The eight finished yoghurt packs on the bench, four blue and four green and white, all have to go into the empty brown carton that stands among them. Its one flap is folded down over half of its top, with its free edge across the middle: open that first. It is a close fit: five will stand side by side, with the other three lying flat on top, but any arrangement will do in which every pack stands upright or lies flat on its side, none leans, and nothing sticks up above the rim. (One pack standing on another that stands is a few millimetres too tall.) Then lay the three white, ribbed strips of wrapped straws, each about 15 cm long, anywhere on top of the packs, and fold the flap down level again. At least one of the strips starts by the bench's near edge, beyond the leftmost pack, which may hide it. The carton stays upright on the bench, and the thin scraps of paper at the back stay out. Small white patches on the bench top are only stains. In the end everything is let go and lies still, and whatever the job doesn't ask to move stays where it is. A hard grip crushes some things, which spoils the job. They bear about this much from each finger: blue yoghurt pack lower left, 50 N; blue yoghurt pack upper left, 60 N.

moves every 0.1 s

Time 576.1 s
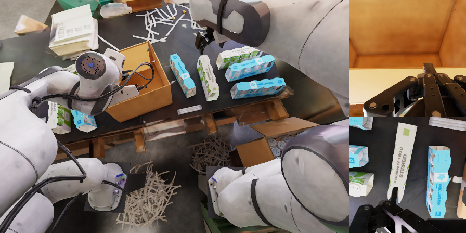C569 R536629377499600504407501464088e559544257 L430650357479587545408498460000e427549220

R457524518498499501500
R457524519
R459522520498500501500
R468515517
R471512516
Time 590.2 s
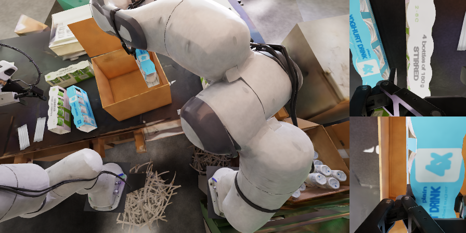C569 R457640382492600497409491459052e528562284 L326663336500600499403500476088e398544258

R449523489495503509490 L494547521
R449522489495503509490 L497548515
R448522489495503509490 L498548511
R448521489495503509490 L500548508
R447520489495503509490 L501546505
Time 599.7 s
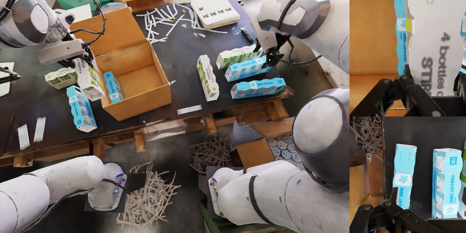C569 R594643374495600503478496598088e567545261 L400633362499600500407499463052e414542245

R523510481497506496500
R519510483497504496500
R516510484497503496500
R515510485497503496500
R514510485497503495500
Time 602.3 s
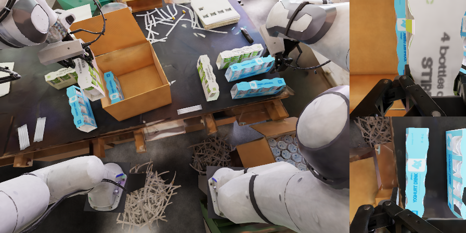C569 R606646369500600501488499599088e568545261 L400633362499600500407499463052e414542245

R515524500 L527510510501500496490
R519531500 L534513513501500495490
R522540502 L544517515502499493490
R523544505 L548519516502498492490
R523547507 L550519516502497492490
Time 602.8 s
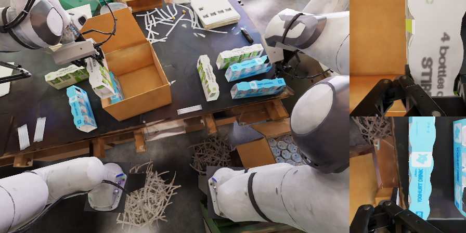C569 R612657368501600501489499599088e567546265 L410638367503600502406504466052e413542249

R520550507 L550520515502497491490
R517552507 L550519515502497491490
R513552507 L549519514502496491490
R509552507 L549519514502496491490
R505553507 L549518514502496491490
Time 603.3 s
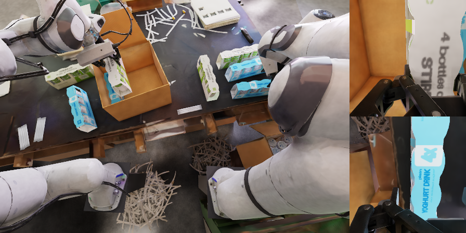C569 R617675368501600500489500599088e565551277 L427645374512599505407513466052e413543256

R503552507 L549518514501496491490
R502549506 L549518514501496491490
R503544506 L550518515501497491490
R503540505 L550517516501497491490
R503529505 L549520516501496491490
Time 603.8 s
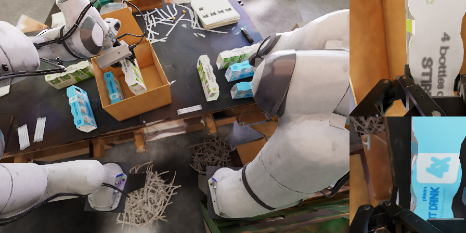C569 R616691368501600500488501599088e563556287 L442653379519598508408521467052e413544264

R503519505 L547524516501496491490
R503511506 L544526515501496491490
R503505506502499502460 L538532512500496492490
R503503506502499502460 L533537510499496494490
R503503506502499502460 L530539509499496496490
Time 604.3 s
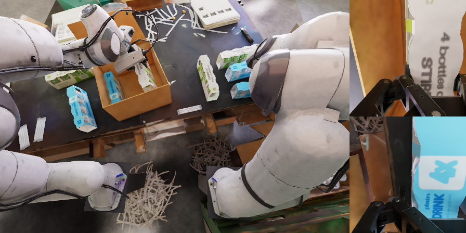C569 R616694368501600500489500599064e563558289 L455665384525596511409527468052e413547275

R503503506502499502460 L526542507499496496490
R503505503500499501460 L522544506499496497490
R503505503500499501460 L519544504499496497490
R503494502500499501460 L517545504498497498490
R503483502500499501460 L517545503498497498490
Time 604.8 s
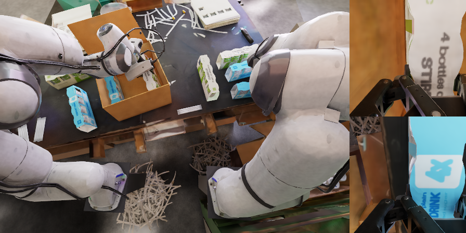C569 R616693369500600501489499599053e563558289 L460681386527596511410529467052e414552287

R503482502 L515532503499497499490
R503467502 L512521502
R502452504 L509511501
R501438505 L506505500499497500490
R498440504 L505502499499497500490
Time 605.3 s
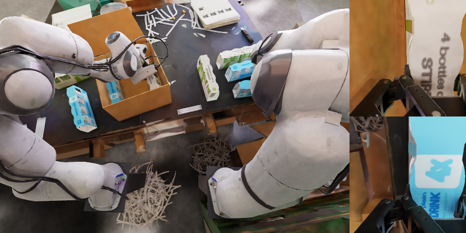C569 R618688369500600500487500599053e563556287 L463691388528595511410530467053e414557295

R495436502 L504501498499497500490
R494434500 L504501497499497500490
R494431499 L503501496499497500490
R495439499 L503500496499497500490
R485443502501497499490 L503500496499497500519
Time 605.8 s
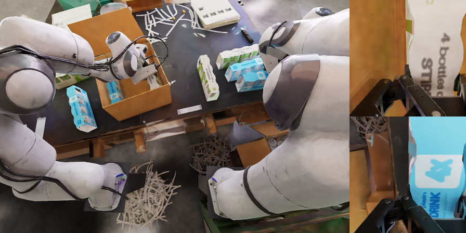C569 R617672370499600500486500599053e564551278 L463691388528596511411530466052e415557295

R477446504501492499490 L503500496499497500520
R469446507500488499490 L502500496499498500520
R473453506501490499490 L501501496499499500514
R469459508501487499490 L496498492
R466464508501484499490 L494492491
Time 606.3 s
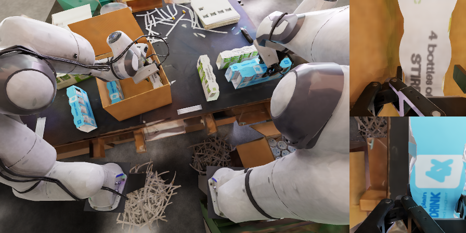C569 R608662373499600500474499597053e564548272 L465690389528595512412530464072e415557295

R466468507501483499490 L493488491
R465469509501483499490 L488475489
R465468509501483499490 L483464486
R465468509501482499490 L478456484
R474469506501486498490 L479464483
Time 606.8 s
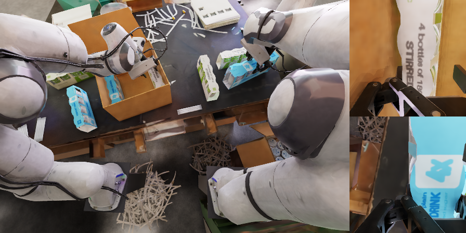C569 R594660377498600500455499589053e562548271 L463681390527595512411530465072e414554290

R474469506501486498490 L473469478497496500500
R474468506501485498490 L469475474496492500500
R470467507501483499490 L464476472495488500500
R475468506501486499490 L469481475496490500500
R472468507501485499490 L467481474496488499500
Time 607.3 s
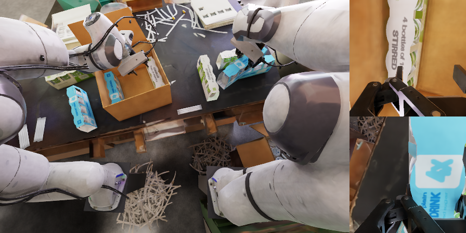C569 R582657380498600499438499579053e560548270 L452668386524596513415528455072e413548277

R470468508502484498490 L465482473495487499500
R466467509502482498490 L460482472494485499500
R463467510501481498490 L457481471494484500500
R462466510501481498490 L457479471495483500500
R463467511501481498490 L458479470495484500500
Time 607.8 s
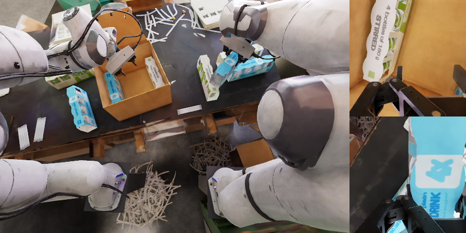C569 R567653383497600500422498563053e558548271 L437660380521597513426525438072e412544266

R465468512501481498490 L458480470495484500500
R465469513501481498490 L457480470495484501500
R465471514501481498490 L457481471495484501500
R465472516501481497490 L456481473495484502500
R464473517501481497490 L455482474495484502500
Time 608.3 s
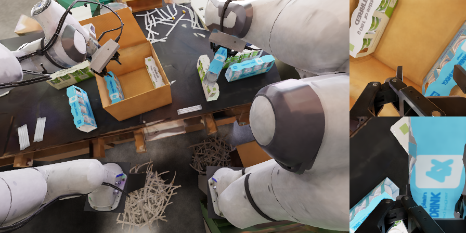C569 R554649386497600500411498545053e555548271 L424652374518597513440522423072e412543255

R463473517501482498490 L455483476495484502500
R461473518501481498490 L454485480495484501500
R459472519501480498490 L453487484495483501500
R456471519501479499490 L453490491495483502516
R454471519501479499490 L453491497494483502516
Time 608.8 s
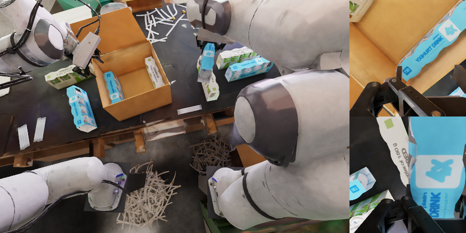C569 R537646391499600499402499517053e550550275 L404645370513598513461517409079e412542249

R455471519501480500490 L454494506494483501515
R456471518501481500490 L455496512494483501500
R458472518501482500490 L455501518494484500500
R458472517501482500490 L456507524493484500500
R458472516501482500490 L457511528493485499500
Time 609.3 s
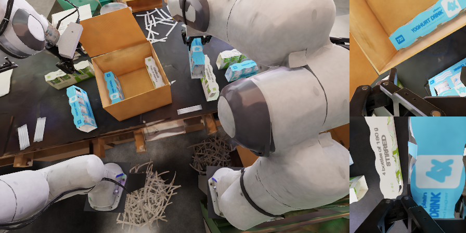C569 R522643396499600499400499492053e545554280 L388641374507599512484513402088e410542253

R458472515501482500490 L458513531493485499500
R458472513501482500490 L458513532493486499500
R458473511501483500490 L457513532493485499500
R458473509501483501490 L457512532493485499500
R455474505501487501490 L457512531493485499500
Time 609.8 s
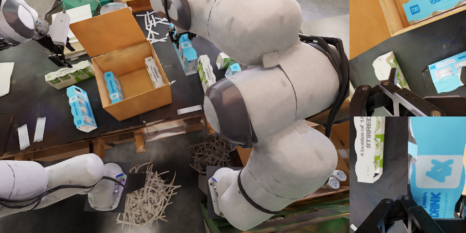C569 R506640399499600498405499470053e540558284 L372642384504600509505509401088e403545266

R453474502501490500490 L457512531493486500500
R451474500502493500490 L457512531493486500500
R450475496502496500490 L457512531493486499500
R452476493 L458513531494486499500
R456477491 L460513529494487499500
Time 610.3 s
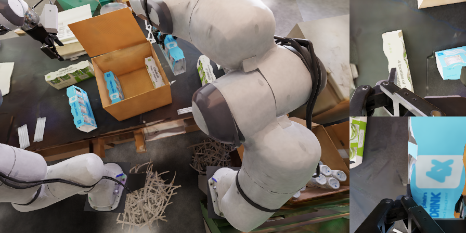C569 R489639397499600499408498460053e535561286 L357642394501600505526505404088e397549279

R466477493 L468513523495490499500
R472477494501503500490 L474513520495492499500
R477478495501503500490 L478513516495493499500
R480478495501503500490 L481512513495494499500
R481478495501504500490 L483512511496496499500
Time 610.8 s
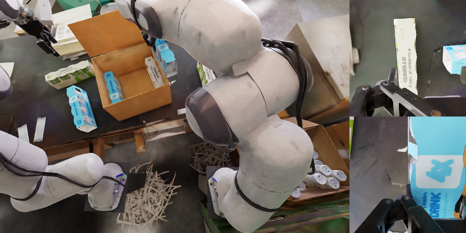C569 R480639394499600498409498459053e532562286 L348643400500600503538502407088e392554288

R483478496502504500490 L485512510496497499500
R484478496502504500490 L487512508496498498500
R485478497502504500490 L488513507496498498500
R486478497502504500490 L488513507496498498500
R487479497502504500490 L489513506497498499500
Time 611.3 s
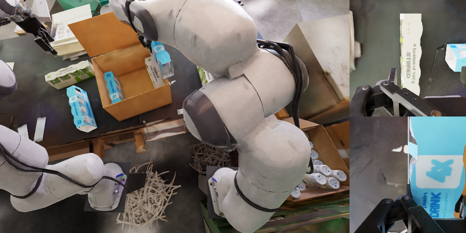C569 R476639392499600498409498459053e530563286 L344643403500600502542501409088e390557291

R489479498502504500490 L491513505497499499500
R491479499502503500490 L493513503497500498500
R493479500502503500490 L495513501497501498500
R495478501502503500490 L496513500497501498500
R495478501502504500490 L497513500497501498500
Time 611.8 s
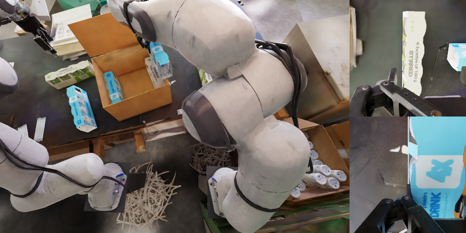C569 R474639391499600498409498459053e530563286 L343643404500600502544501410088e390558293

R495478501502504500490 L498513499497501498500
R496481501501503499490 L498513499497501498500
R498486500 L497512500498501498500
R501493500 L498508501
R503500502 L499504501
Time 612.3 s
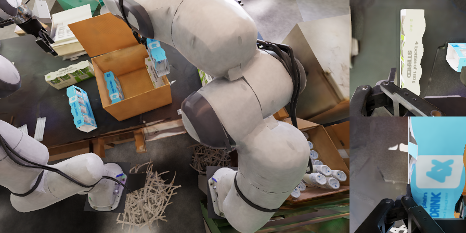C569 R472632391498600499408498462053e530563285 L342646404501600499544499410088e389560294

R504503502
R503504501 L502497500
R502503501 L503497500
L503498500
L503499499
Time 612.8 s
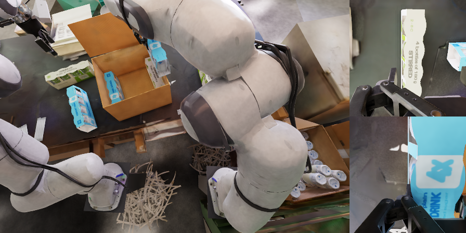C569 R473634392499600499407499462053e529563286 L342646404501600499543498410088e388560295

L502500499
L502500498
L502500498
L502500498
L502500498
R488505494500500501490 L494512497
R475510489500500502490 L486525495
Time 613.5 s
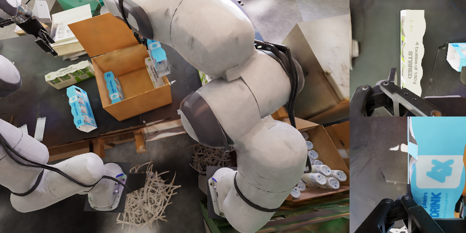C569 R472634391499600499407499462053e529563285 L341647404502600499543498410088e388561295

R468513486 L481531495
R460518483499500503490 L477539497
R457522481499501504490 L475544500501501501500
R456523481498501505490 L474546501
R455523481498501506490 L478549502
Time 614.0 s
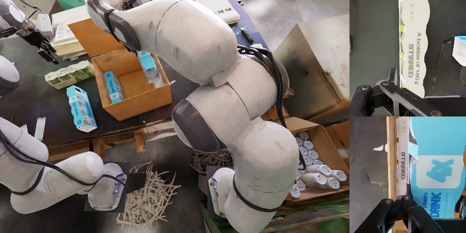C569 R460638386499600499408499461053e525565284 L335659401502600498542497409088e385563296

R454523480498501507490 L482550503
R454521480497502507490 L486550503
R454521479497502507490 L491550504
R454521479497502507490 L494551504
R453520480497502507490 L496550504
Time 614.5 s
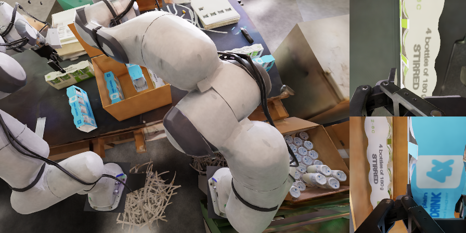C569 R443646378495600499408495461053e519568284 L331678400503600498542497409088e381569301

R455524482497502507490 L496547504
R456527483496502507490 L496544504
R458530485496502507490 L496540504
R466537490497502506490 L496529504
R473542493497502505490 L496519504
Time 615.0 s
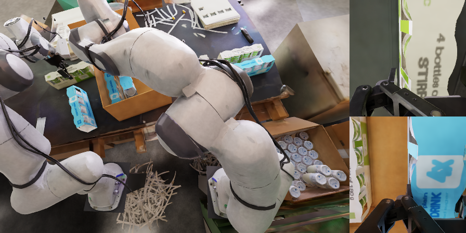C569 R431655372492600497409492460053e515572284 L331692401503600498542497409088e379574305

R480545495498503505490 L496511504
R486548496497503505490 L496506504501500502460
R490549496497503504490 L496504504501500502460
R494550495497502504490 L496504504500500502460
R495550494497502504490 L496504503500500502460
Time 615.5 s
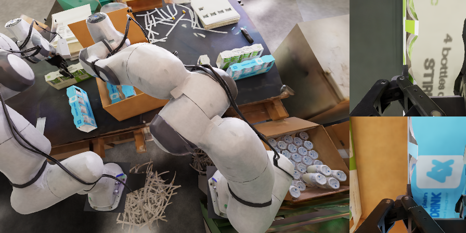C569 R427675373492600498408492461053e510579287 L330693402502600500542499409055e379575306

R495550493497502504490 L498507499499500501460
R495541492497502504490 L499508499499500501460
R492532491497501504490 L498504498499500501460
R489525490497501505490 L498500498499500501460
R485515488497501505490 L497485498
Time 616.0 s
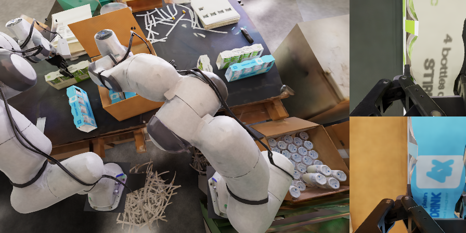C569 R426688372492600498408492461052e507584289 L330693402502600499542499409053e380575306

R482509488497501505490 L495470497
R482505489497501504490 L494461497
R485503491497502504490 L493447498
R488502494497503504490 L493432501
R490503495497503504490 L495421503
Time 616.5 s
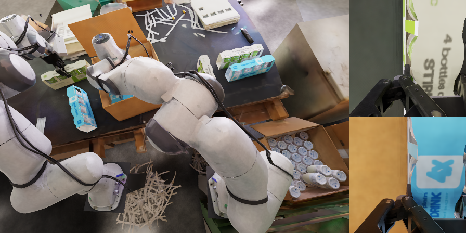C569 R423690370491600498409491460052e506586288 L328687400502600496543496410053e380573305

R491503495497503504490 L497428503
R491503495497503504490 L500428499
R491503495497503504490 L502430495
R491503495497503504490 L503430492
R491503495497503504490 L506432487503509501490
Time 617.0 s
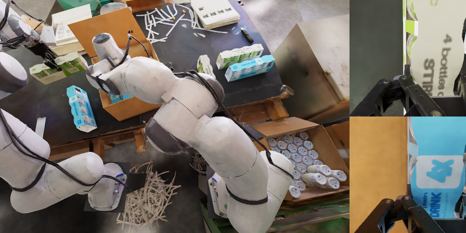C569 R422690370491600498409491460052e506586288 L328672399502600496543496410053e382568301

R491503495497502504490 L510435482503517501490
R495503497498502503514 L516442474503523501490
R499503499498501502514 L521447466502525501490
R500503500499500501514 L525451461502527501490
R500502500499500501511 L528452458502527501490
